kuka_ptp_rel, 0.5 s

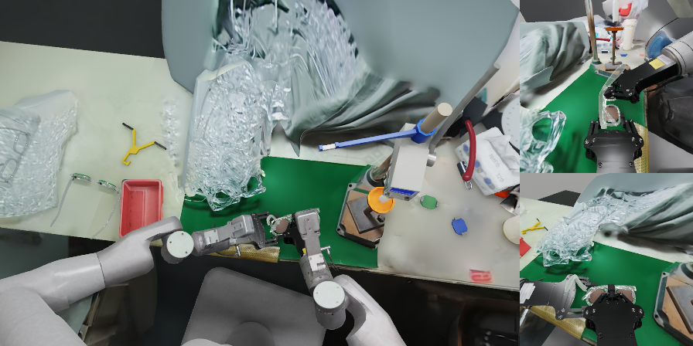R joints 15 36 -64 -114 49 26 -37, 380 -7 48, 70 42 -58, 52 -85 1, 0. L joints -9 52 58 -104 -34 -2 -7, 348 34 16, 49 -78 -38, -84 -54 0, 44. Camera 195 28 1003, 27 8 -96, 30 -96 0

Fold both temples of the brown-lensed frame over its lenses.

R: PTP_REL {A1 -3.67, A2 -7.78, A3 -2.33, A4 -5.98, A5 -2.26, A6 7.21, A7 -10.80}
L: GRIP(0.0)
